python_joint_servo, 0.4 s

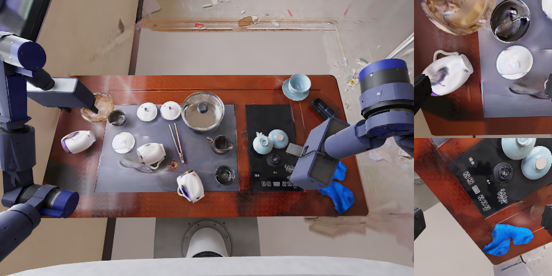R joints -35 63 39 -135 59 125 22, 276 -250 250, 1 0 -100, 86 -51 1, 82. L joints 38 89 -74 -94 -12 127 -17, 478 406 193, 1 0 -100, -5 -100 0, 82. Base. Head 0 72. Camera 177 1 780, 32 -1 -95, -2 -100 0
right.servo_j([-0.605, 1.093, 0.680, -2.354, 1.027, 2.175, 0.387])
right.gripper.move(0.082)
left.servo_j([0.657, 1.550, -1.299, -1.643, -0.211, 2.218, -0.292])
left.gripper.move(0.082)
base.move(0.000, 0.000, 0.000)
head.move(0.000, 1.256)

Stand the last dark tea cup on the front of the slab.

left.servo_j([0.634, 1.483, -1.146, -1.597, -0.332, 2.092, -0.049])
head.move(0.000, 1.255)
